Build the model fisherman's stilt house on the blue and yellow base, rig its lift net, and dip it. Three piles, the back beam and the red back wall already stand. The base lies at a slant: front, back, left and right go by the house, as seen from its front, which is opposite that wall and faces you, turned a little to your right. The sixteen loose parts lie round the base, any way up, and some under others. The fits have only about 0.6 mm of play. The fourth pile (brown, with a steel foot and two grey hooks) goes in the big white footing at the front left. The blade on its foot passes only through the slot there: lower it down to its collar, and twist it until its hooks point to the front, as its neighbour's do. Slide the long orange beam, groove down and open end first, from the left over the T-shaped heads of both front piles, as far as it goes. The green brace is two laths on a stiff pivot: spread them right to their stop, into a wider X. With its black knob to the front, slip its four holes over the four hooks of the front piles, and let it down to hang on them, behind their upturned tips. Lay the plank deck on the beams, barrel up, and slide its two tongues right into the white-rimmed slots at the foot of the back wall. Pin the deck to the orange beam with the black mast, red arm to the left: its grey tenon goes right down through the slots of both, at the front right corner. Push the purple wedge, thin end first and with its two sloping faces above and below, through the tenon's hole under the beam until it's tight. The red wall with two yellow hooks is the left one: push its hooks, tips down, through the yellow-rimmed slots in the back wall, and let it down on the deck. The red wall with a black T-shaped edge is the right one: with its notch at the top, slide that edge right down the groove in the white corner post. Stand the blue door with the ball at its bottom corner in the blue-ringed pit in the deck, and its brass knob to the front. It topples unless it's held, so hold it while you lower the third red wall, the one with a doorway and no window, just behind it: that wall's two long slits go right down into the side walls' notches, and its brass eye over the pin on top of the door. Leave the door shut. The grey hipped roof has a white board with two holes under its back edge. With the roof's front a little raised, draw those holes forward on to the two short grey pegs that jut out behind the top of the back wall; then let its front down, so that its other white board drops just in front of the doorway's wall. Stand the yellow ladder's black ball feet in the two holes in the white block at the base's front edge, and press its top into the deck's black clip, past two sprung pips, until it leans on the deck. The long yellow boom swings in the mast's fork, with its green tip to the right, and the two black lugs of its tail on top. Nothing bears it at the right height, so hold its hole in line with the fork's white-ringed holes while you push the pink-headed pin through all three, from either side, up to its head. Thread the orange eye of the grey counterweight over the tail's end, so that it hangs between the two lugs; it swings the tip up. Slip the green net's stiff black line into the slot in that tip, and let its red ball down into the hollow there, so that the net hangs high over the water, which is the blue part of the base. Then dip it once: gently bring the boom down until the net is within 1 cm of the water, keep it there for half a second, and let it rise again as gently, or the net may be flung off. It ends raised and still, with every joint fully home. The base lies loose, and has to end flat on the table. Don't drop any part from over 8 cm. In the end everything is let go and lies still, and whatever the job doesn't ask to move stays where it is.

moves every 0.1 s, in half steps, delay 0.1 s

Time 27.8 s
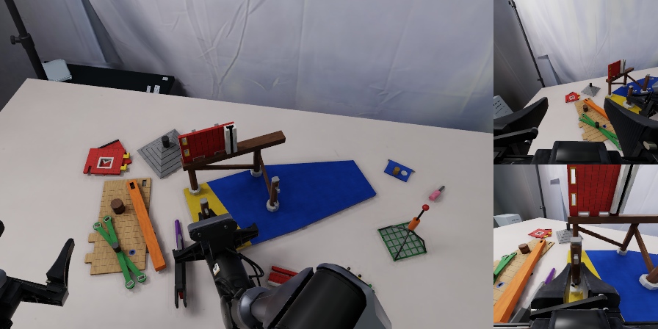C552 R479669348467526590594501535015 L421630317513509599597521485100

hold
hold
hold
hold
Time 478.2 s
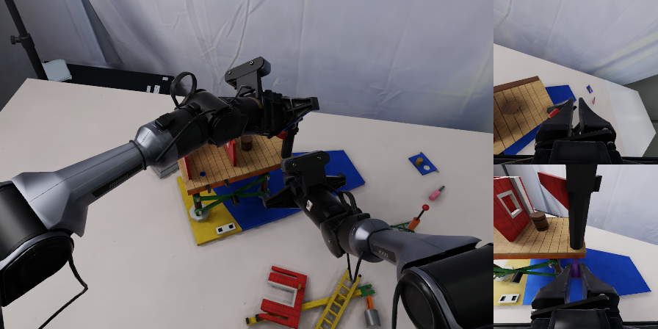C552 R522659366472548583595499532013 L523623373559557558578442478009

R500504498 L493510509
L493510509
R500502502496500499490 L493510507
R501498504 L493510507
R499498504491500497490 L493510507
R499498504491500497490 L493510507
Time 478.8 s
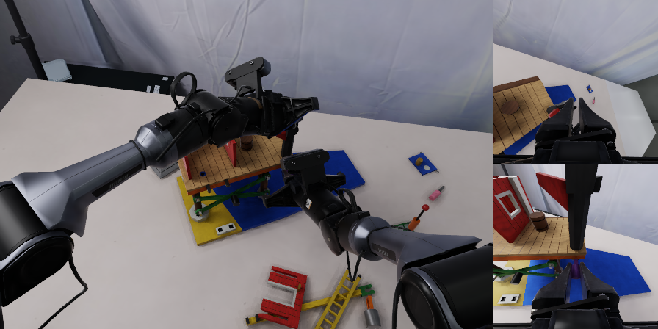C552 R522659367472549583595499532013 L523623373559556558578442478009

R497500505493500497490 L493510507
R497504507 L493510507
R497502509 L493510507
R498502511 L495510507
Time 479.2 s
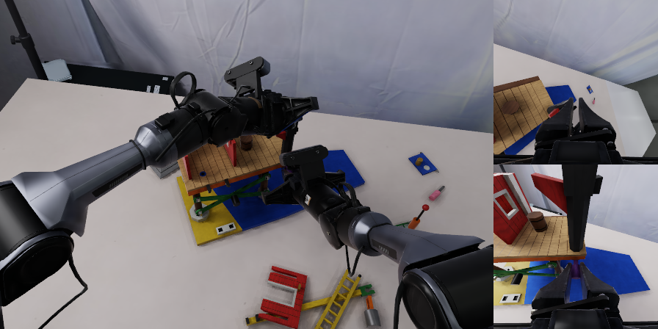C552 R522659367473553581595500532013 L523624373559556558578442478009

R497502509 L495510507
R497502509 L495510505
R497502507 L497508505
R497502507 L497508505
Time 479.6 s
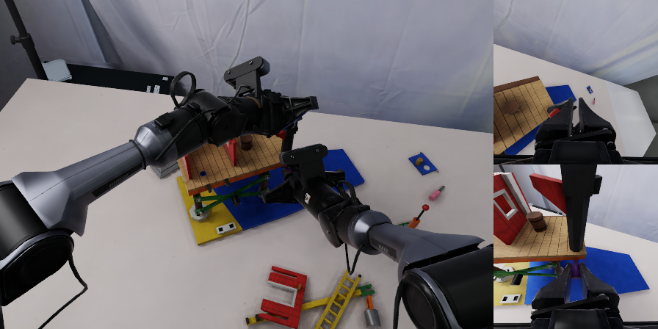C552 R522659368474553580595500531013 L523624373559556558578441478009

R497502507 L497508505
R497502507 L497508505
R497502507 L497508505
R497502507 L497508505
R497502507 L497508505
R497502507 L497508505
R497502507 L497508505
R497502507 L497508505
R497502507 L497508505
R500500502 L498504502
R504500497500500500490 L502500500
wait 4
R504500497500500500514
R506500499500502500513
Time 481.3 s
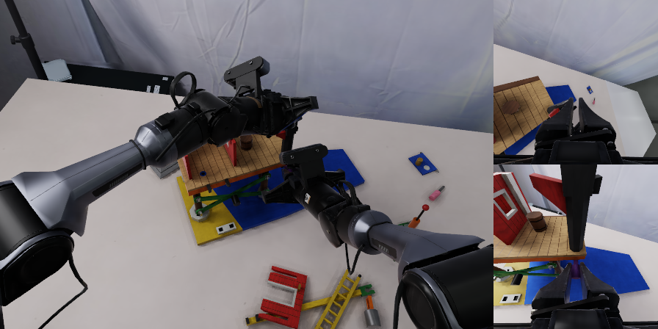C552 R522659368473553580595500532013 L523624373559556558578441478009

R506498499500502500509
R506498499
R509492490
R510486484
